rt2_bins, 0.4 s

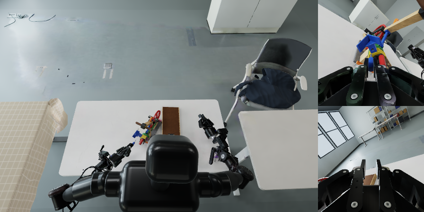R 496 -297 170, 93 37 0, 32 -80 -50, 24. L 293 187 114, 77 -60 -21, -34 -66 67, 12. Camera -134 13 1267, 54 -1 -84, 1 -100 2

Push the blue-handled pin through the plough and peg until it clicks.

0 128 128 128 128 128 128 189 145 115 127 122 131 132 255
